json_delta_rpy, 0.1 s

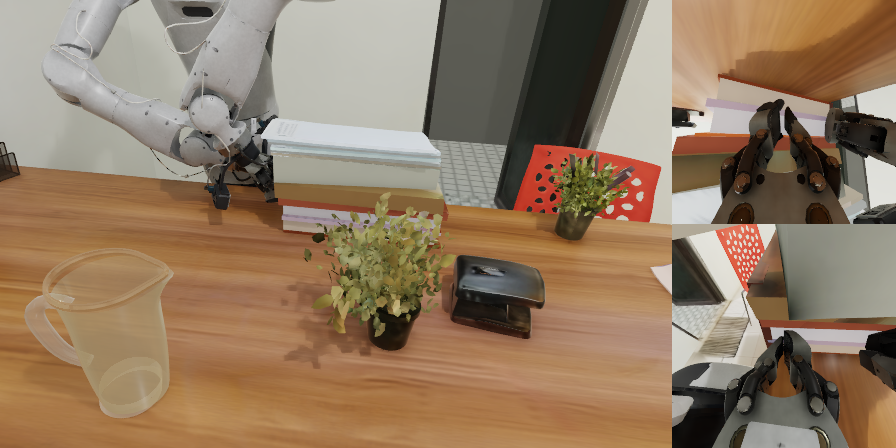R 129 226 52, -8 96 -25, 100 8 0, 0. L 236 215 51, -24 51 -82, -86 -50 -6, 0. Camera 1110 466 498, -86 -12 -50, -16 99 4

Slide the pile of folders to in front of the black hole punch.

{"right": {"position": {"x": 0.0, "y": 2.6, "z": 0.0}}, "left": {"position": {"x": 0.6, "y": 2.6, "z": 0.4}}}
